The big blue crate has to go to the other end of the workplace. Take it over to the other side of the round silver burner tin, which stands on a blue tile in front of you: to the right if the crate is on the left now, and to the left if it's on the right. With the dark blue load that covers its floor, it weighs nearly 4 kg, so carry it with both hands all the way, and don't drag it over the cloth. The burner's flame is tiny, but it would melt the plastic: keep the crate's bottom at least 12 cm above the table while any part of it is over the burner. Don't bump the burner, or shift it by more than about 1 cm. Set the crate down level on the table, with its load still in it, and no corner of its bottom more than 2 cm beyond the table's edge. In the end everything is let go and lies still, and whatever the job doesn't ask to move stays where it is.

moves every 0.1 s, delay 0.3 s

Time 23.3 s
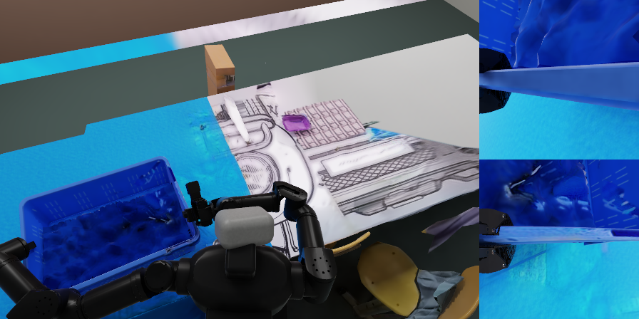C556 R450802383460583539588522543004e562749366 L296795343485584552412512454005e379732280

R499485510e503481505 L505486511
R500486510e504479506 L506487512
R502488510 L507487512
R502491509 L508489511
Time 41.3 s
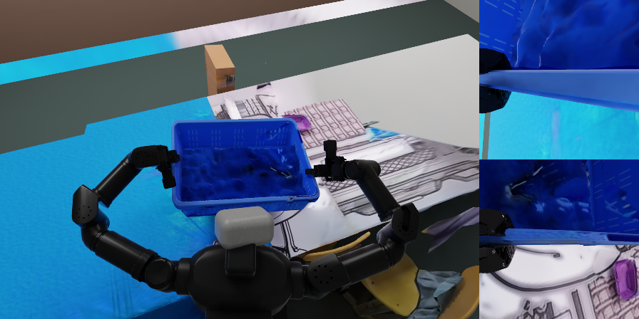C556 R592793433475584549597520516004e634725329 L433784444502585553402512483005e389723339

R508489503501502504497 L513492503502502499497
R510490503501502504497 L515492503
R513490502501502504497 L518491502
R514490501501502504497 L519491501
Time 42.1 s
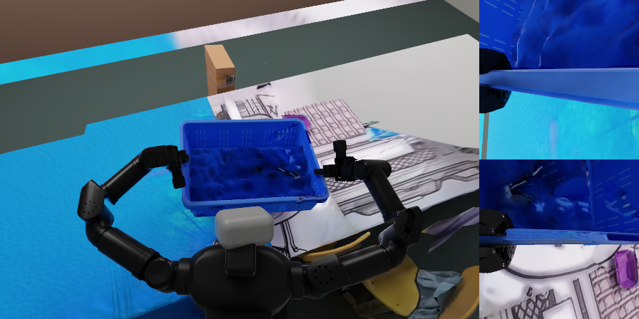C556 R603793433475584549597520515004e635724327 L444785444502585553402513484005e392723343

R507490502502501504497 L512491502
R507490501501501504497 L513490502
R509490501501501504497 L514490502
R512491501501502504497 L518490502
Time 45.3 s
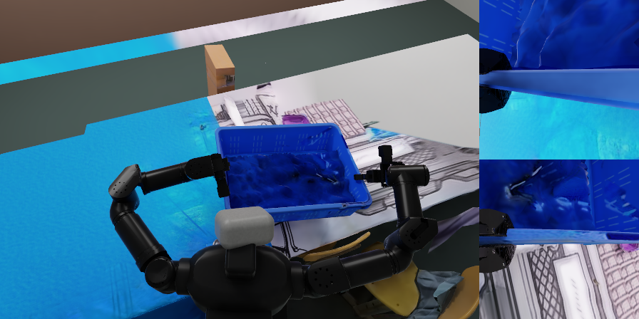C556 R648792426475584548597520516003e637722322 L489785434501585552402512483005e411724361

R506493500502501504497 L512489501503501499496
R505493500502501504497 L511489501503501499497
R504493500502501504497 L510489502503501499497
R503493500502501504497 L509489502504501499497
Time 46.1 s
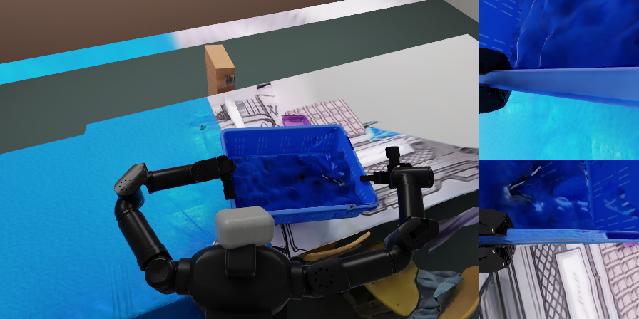C556 R654791424475584548597520516003e637722323 L495785431502585552402513482005e415724363

R500494502503501504497 L506490504504501499497
R500495500502501504497 L506490503503501499497
R501497498501501504497 L507491502503501499497
R501497499501501504497 L508491503503501499497
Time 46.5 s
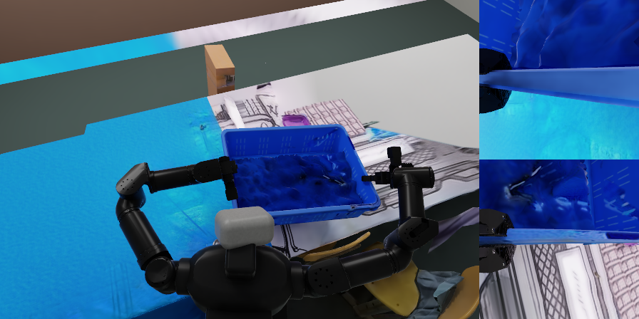C556 R656791424475584548597520516003e637722323 L497785431501585552402512482005e416724364

R501496500502501504497 L507490504504501499497
R500496500502500504497 L506490504504501500497
R499497499502500504497 L506491504503501500497
R500498499501501504497 L506492504503501499496
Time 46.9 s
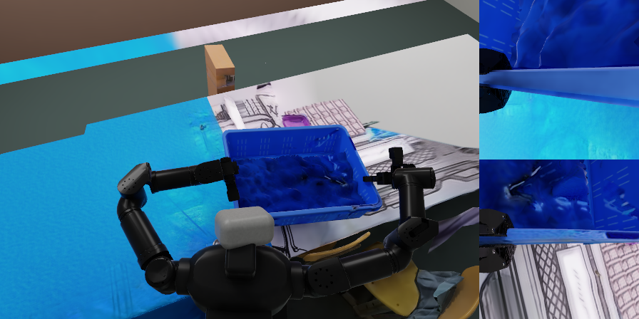C556 R658791423475584548597520516003e637722323 L498785430501585552402513482005e417725364

R499498500502501504497 L506493504503501499496
R500498500502501504497 L506493504504501499496
R499497499502501504497 L505492505504501499496
R497496500501501504497 L504491505503501499496
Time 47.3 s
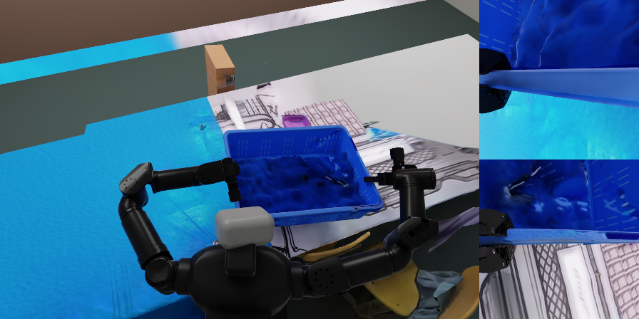C556 R659792423475584548597520517003e636722323 L499786429501585552402512482005e418725365

R496496500501501504497 L503490506503501499496
R496496500502501504497 L503490506504501499496
R496495501502501504497 L503489507504501499497
R496495501502501504497 L503489507504501500497
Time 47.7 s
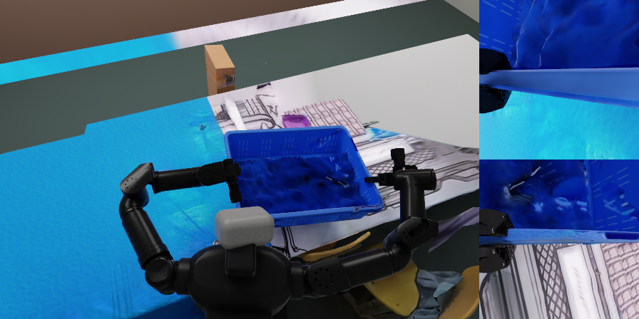C556 R660792423475584548597520517003e637722323 L500786428501585552403512481005e418725365

R496495501502501504497 L502489507503501500497
R496495501502501504497 L502489507504501499496
R496495501502501504497 L502489507504501499496
R496495501502501504497 L502489507504501499496
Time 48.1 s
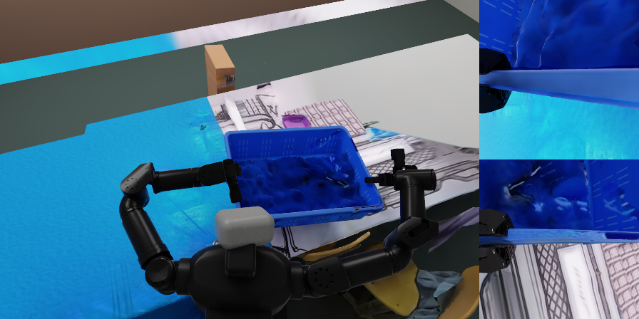C556 R660793423475584548597519516003e637722323 L500787428501585552403512481005e418725365

R495495502502501504497 L502489507504501499496
R496495502502501504497 L502489507504501499496
R496495501502501504497 L502489507504501499496
R497496501501501504497 L503490506504501499496
R498497501501501504497 L504491506504501499496
R499499500502501504497 L506494505503501499496
R501501499502501504497 L507496504503502499496
R501505498501501504497 L507499504503502499496
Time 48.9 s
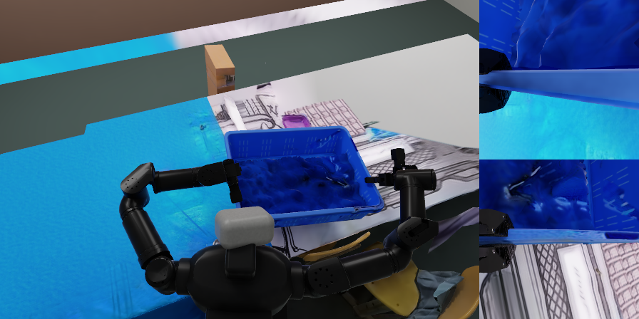C556 R660793423475584548597520516003e637723323 L500787428501585552403512481005e419725365

R500507499501501504497 L507501504504501499496
R498510500502501504497 L505504505504501499497
R497511499502501504497 L504505506504501499496
R497508499501501504497 L504502506503501499496
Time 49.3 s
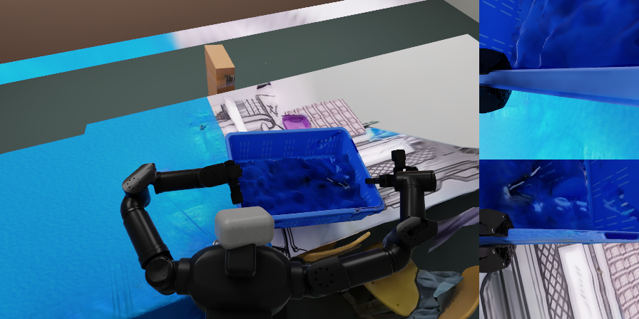C556 R661795422475584548597519517003e636723323 L502789428501585552403512481005e419727366

R497508500501501504497 L504502506503502499496
R496509501502501504497 L504503508504502499496
R496511501502501504497 L503506507504501499496
R496507500501501504497 L503502507503501499496
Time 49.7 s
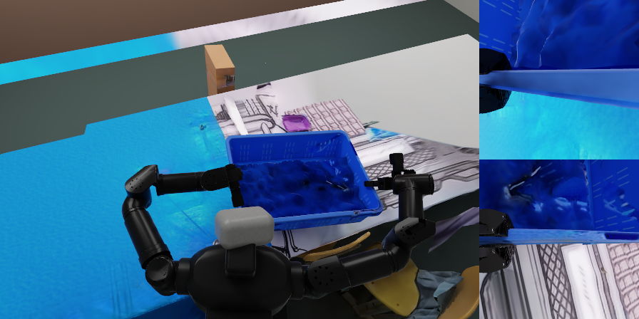C556 R662800422475584548597519517003e636725324 L502794427501586552403512481005e420729366

R497507500501502504497 L504502507503501499496
R497508502502502504497 L504503508504501499496
R497510502502501504497 L504505507504501499496
R497508500501501504497 L504502506503502499496
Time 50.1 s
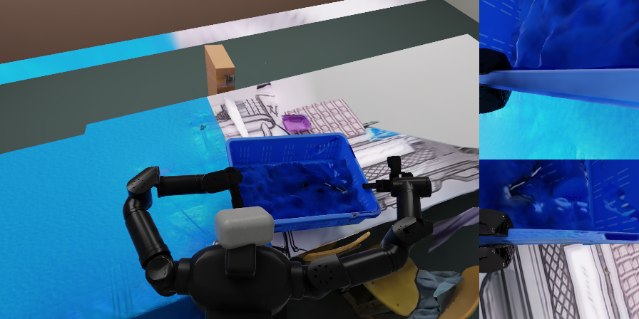C556 R661805422474584548597520517004e636727324 L502799427500586552403512481005e420731366

R497506500501502504497 L504502507504502499496
R497506501502502504497 L504503508504501498496
R497508502502501503497 L504505507504501498496
R498505501502501503497 L504502507503502499496
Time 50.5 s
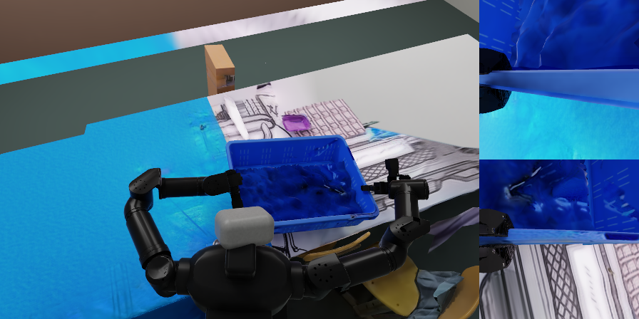C556 R661810422474584547597520517003e636729325 L502804427500586552403512481005e421734366

R498505501502502503497 L505502507503502499496
R499505502502502503497 L505502508504501498496
R499506501502502503497 L505505507504501498496
R499505501502502503497 L505502507504502498496
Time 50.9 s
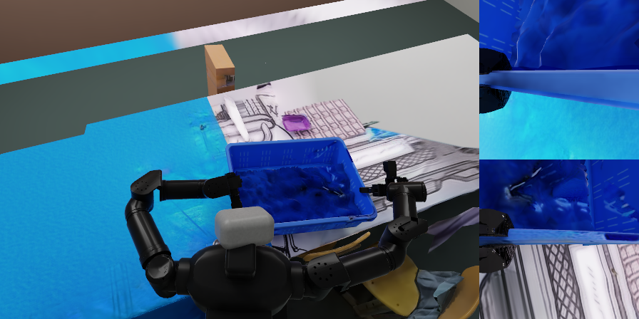C556 R661815422475584548597519518004e635730325 L501810427501585552403512481005e421736366

R499505501502502503497 L505502507504502498496
R499505501502502503497 L505502508504502498496
R499506501501501503497 L505503508503501499496
R499505501501501503497 L505502507503501499496
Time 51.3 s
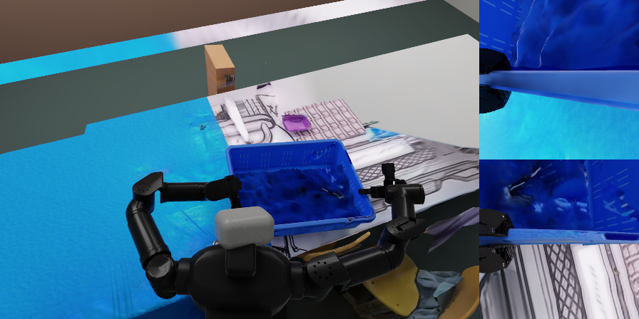C556 R661818422475584548597519517004e635732326 L502815427501585552403513481005e421739365

R500504501502502503497 L505501507504502498496
R499503501502502503497 L505499508504502498496
R499502501502502503497 L505498508504502498496
R500501502502502503497 L505498508504501498496
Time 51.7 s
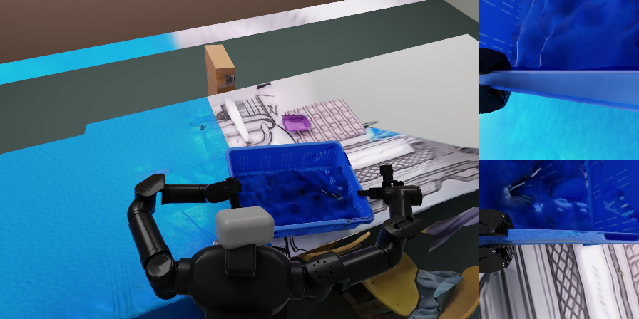C556 R661822422475584548597518518004e634733327 L501820427501585552403513481006e422741365

R500501502502502503497 L506497508504501498496
R500501501501502503497 L506496508503502499496
R501499501501502503497 L506494508504502499496
R501499501502502503497 L506494507504502499496
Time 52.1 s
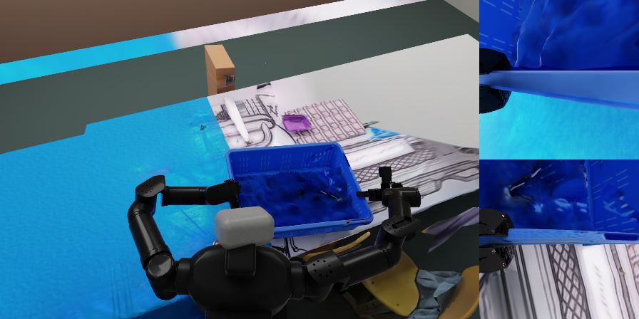C556 R661825422475584548597518518004e634735327 L501823427502585552403514481006e422743365

R501499500502502503497 L506495507504502498496
R501500500502502503497 L507495507503502498496
R501499501502502503497 L507494508504502498496
R500499502502502503496 L506493508504502499496
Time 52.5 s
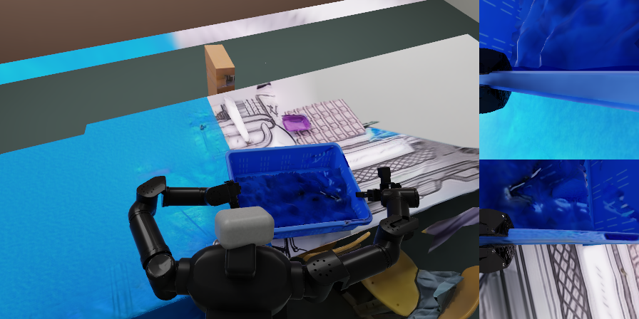C556 R661827422475584548597518518004e633736328 L501825427502585552403514481006e422744365

R501499501502502503496 L506494507504502499496
R501499501502502503497 L506494507503502499496
R501498501501502503497 L507494508503502499496
R501498501501502503496 L507494508504502499496
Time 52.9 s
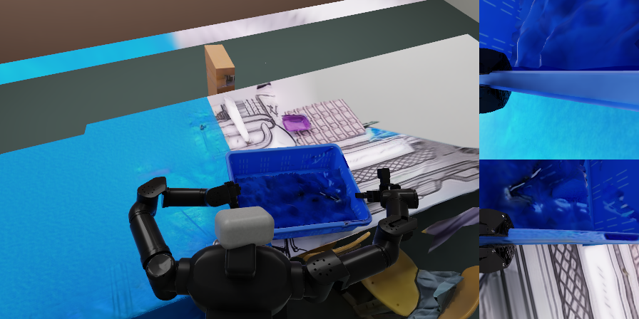C556 R661829422475584548597518518004e633736329 L501827427502585552403514481006e423744365

R501499501502502502496 L506494507504502498496
R501500500502502502496 L506494507503502498496
R501499500502502503497 L506494507503502498496
R501497501502502503497 L506492508504502499496
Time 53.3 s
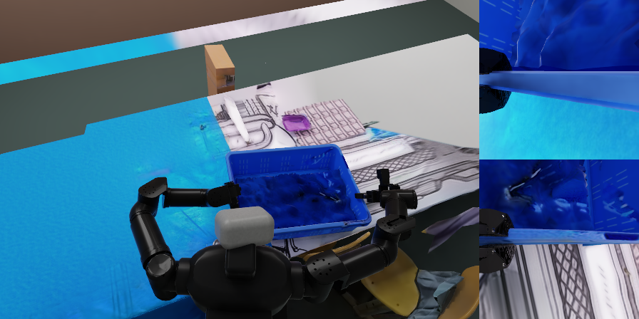C556 R661830422475584548597518518004e632737330 L501829427502585552403514481006e423745365

R501495502502502503497 L506490508504502499496
R501494502502502503497 L507489508504501499496
R501494502502502503497 L507489508504501499496
R501494501502502503497 L507489507504502499496
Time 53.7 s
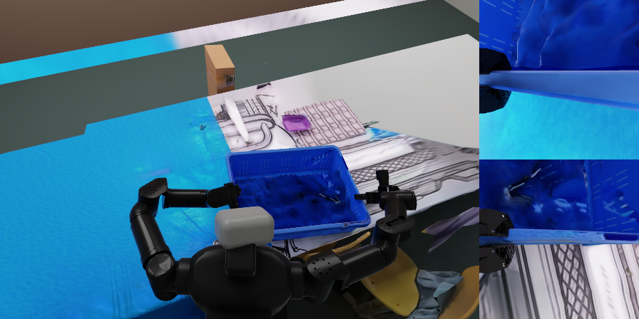C556 R661832421476584548597518518004e632738329 L501830427502585552403514481006e423746364

R500494501502502503497 L506489508504502498496
R500495501502502503497 L506489508504502498496
R501495502502502503497 L506489507503502499496
R501494502502502503497 L506488507503502499496
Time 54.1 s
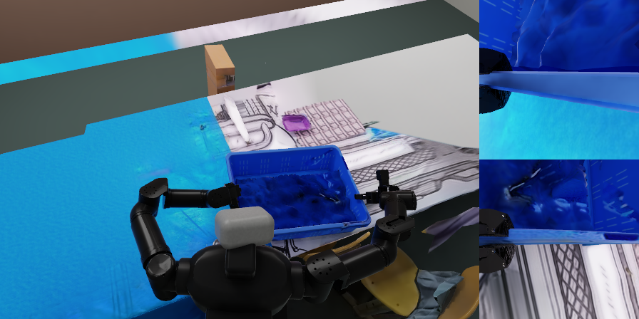C556 R661831421476584548597518517004e632738330 L501830427502585552403514481006e424746365

R501494502502502503497 L506488508504502498496
R501494501502501503497 L507488509504502498496
R501494501502501503497 L507488508504502498496
R501494501502502502496 L506488508504502499496
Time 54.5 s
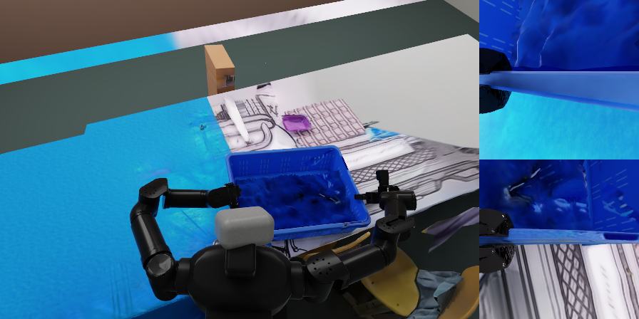C556 R661832421476584548597518517004e632738330 L501831427502585552403514481006e423746364

R501495501501502502496 L506488508504502499496
R501494501501502503496 L507488508504502499496
R501495502502502503496 L507489508504502498496
R501497502502502503497 L507491508504502498496
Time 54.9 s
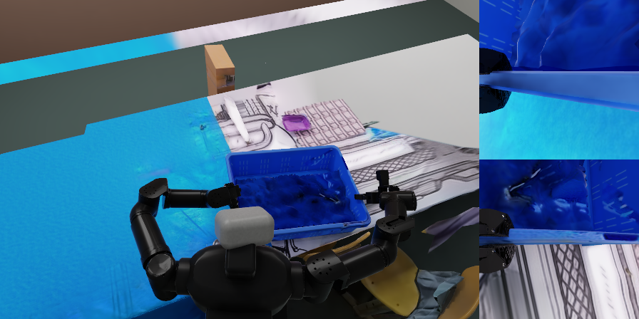C556 R661832421476584548597518518004e632738329 L501831427502585552403514481006e423746364

R501499502502502503497 L507493508504502498496
R501499501502502503497 L506494508504502499496
R501499501502502503497 L506494508504502499496
R501500500501502502496 L507493508504502499496
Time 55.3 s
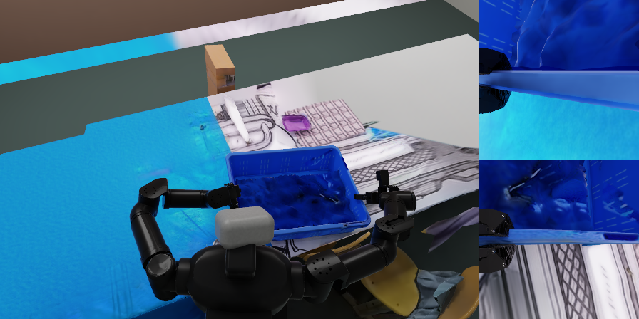C556 R661832422475584548597518518004e632738330 L501831427502585552403514481006e423746364

R501501500 L507494508503502499496
R501501499 L507493507503502498496
R501501499 L507491506503502498496
R501501498 L507491506503502499496
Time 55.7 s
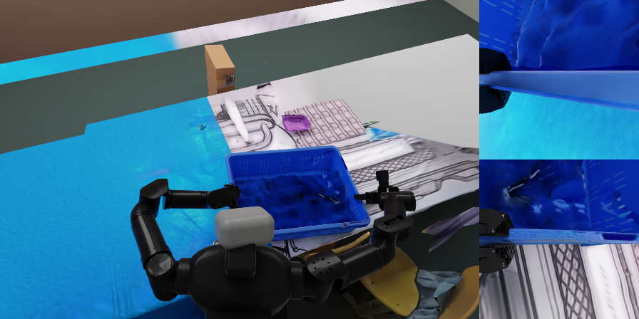C556 R661833422475584549597519518004e631739330 L501832428502585553403514481006e424747364

R501501498 L507490506503502499496
R501501498 L507490506503502499496
R501501498 L507490506503502499496
R501501498 L507490506503502499496
R501501497 L507490506503502499496
R501501497 L507490506503502499496
R501501497 L507490506503502499496
R501501497 L507490506503502499496
R501501497 L507490506503502498496
R501501497 L507490506503502498496
R501501497 L507492506503502499496
R501501497 L507494506503502499496
R501501497 L507495506503502498496
R501501497 L507495506504502498496
R501501497 L507495506504503499496
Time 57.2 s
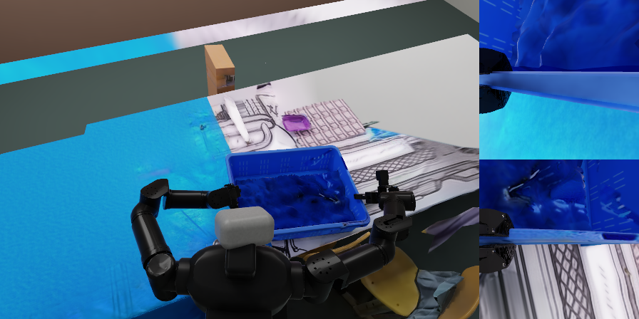C556 R661833423475583549597519518004e631739331 L501833428502585552403514480006e424747364

R502501497 L507495506503503499496
R502501497 L508494506503502499496
R502502496 L508493505503502499496
R502502496 L507492505503502499496
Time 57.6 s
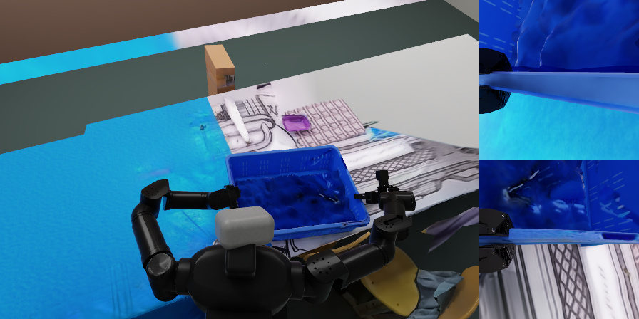C556 R661833423475583549597519518004e631739331 L501835428502585553403514480006e424748364

R501502496 L507491505503502499496
R501502496 L507491505503502499496
R501502496 L507491505503502499496
R501502496 L507491505503502499496
R501502496 L507491505503502499496
R501502496 L507491505503502499496
R501502496 L507491505503502499496
R501502496 L507491505503502499496
R501502496 L507491505503502499496
R501502496 L507491505503502499496
R501502496 L507491505503502499496
R501502496500502502540 L507491505503503499540
R501502496500502502540 L507491505503503499540
R505503494499502501540 L506493505503502499540
R514506488498503499525 L498499502501501501524
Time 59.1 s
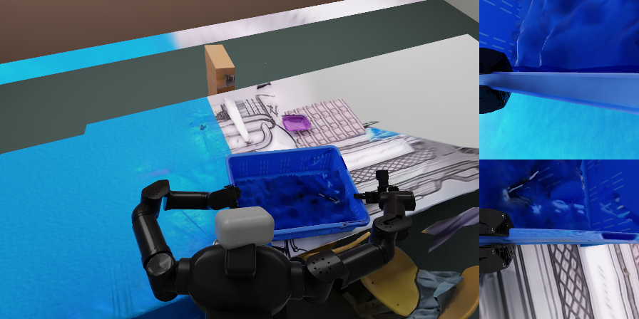C556 R660832423474583550597519518008e631739331 L501835428502585553403515480010e425748364

R516506487498503498514 L494504499500500502512
R511504491498502499506 L494504499500499501505
R505502496 L495504499
R502501498 L496503499
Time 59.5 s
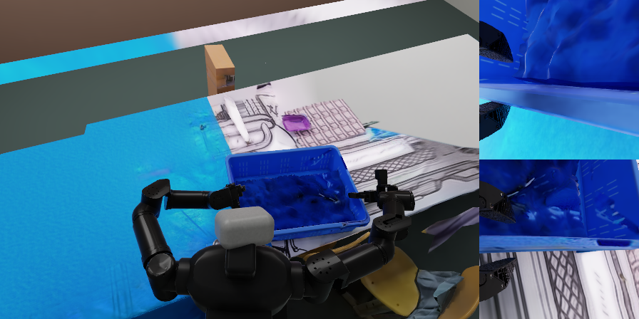C556 R659832424472582550596521519051e631740331 L505832430505583556403517484053e425748365

R501501498 L498502500
R501501499
R502495499 L498495499
R503489498 L498488498
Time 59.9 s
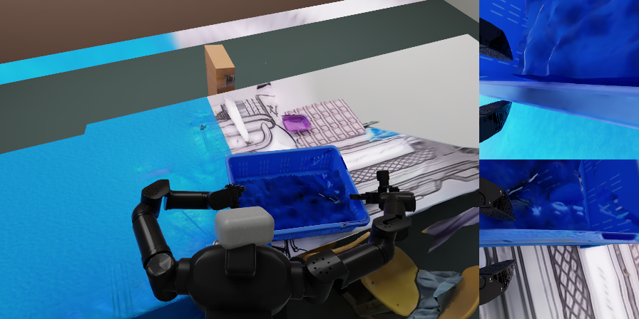C556 R660832423473583550596521517054e631740331 L503832430505583556403517483055e425748364

R504484499 L499484498
R503484499 L499483499
R502484500 L498484498
R503484499 L499483499
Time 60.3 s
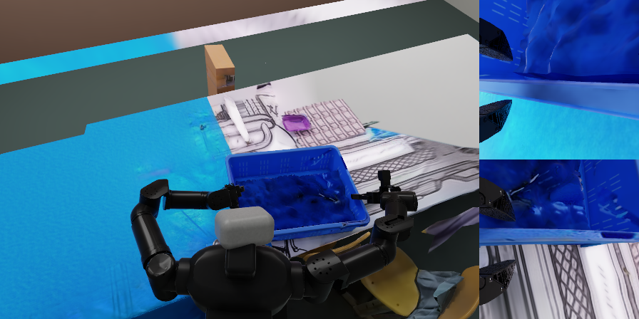C556 R661830422474583549596521517054e632738330 L503830429504583555403516483055e424747364

R503484499 L499483498
R503484499 L499483499
R501489500 L499489499
R501489500 L499488499
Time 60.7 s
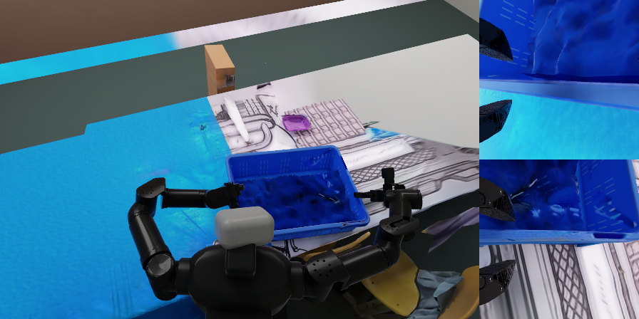C556 R663824421474583549596521517054e634735328 L502824428504583555403516483055e421744364

R502487499 L499486498
R504484499 L499483499
R503484499 L499483498
R503485499 L499483498
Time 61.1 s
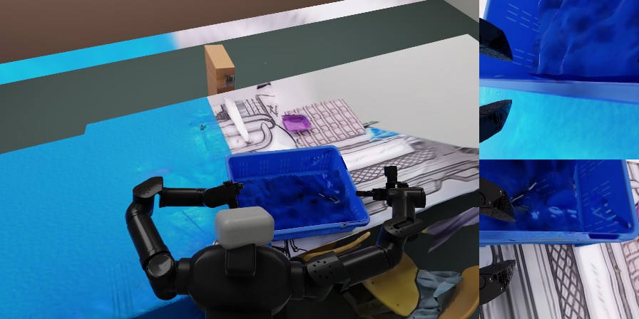C556 R664820421474583549596521517054e635733326 L501820427504583555403516483055e420742364

R502484500 L499483498
R503484499 L499484498
R503484499 L498484499
R502489500 L499488499
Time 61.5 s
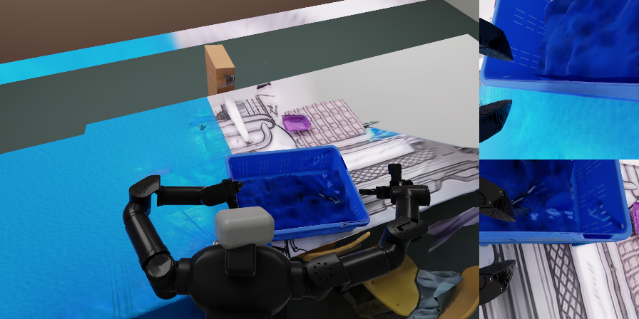C556 R665814420474583549596521517054e635730325 L500814426504583555403516483055e418740363

R500495501 L500494501
L501498500
hold
hold
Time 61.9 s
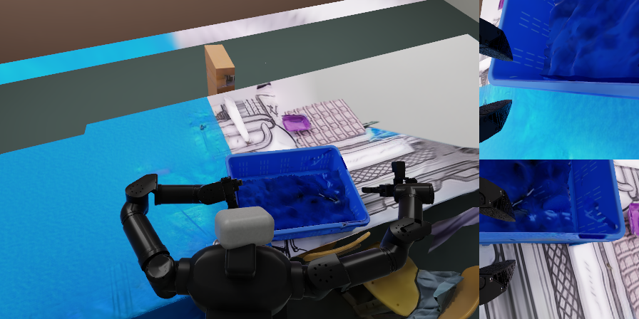C556 R666809420474583550596521517054e636729324 L500809425504583556403516483055e416738363

hold
hold
hold
hold
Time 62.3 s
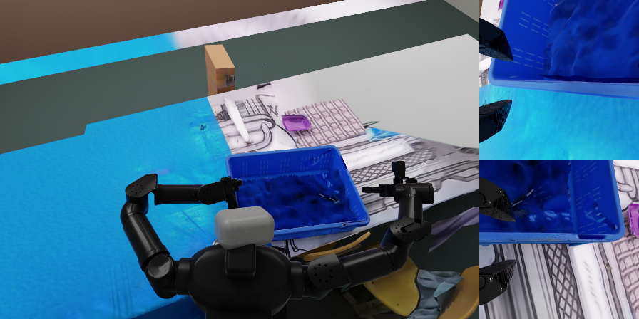C556 R666809420473583550596521517054e636728324 L500809425504583555403517483055e416738363

hold
hold
hold
hold
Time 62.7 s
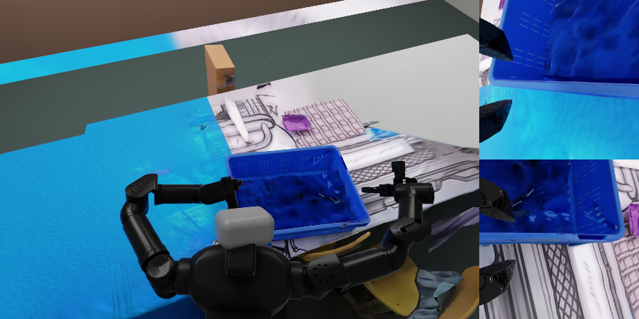C556 R666809420473583550596521517054e636728324 L500809425504583556403517483055e416737363

hold
hold
hold
hold
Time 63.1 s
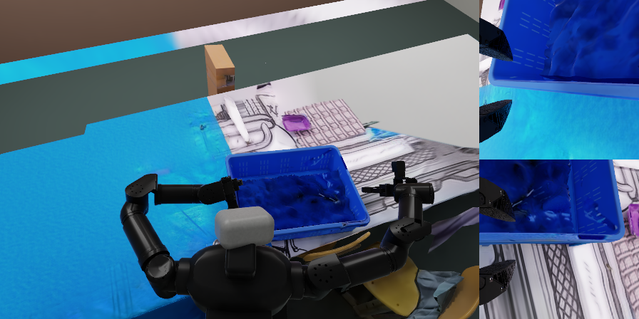C556 R666809420473583550596521517054e636728324 L500809425504583556403517483055e416737363

done
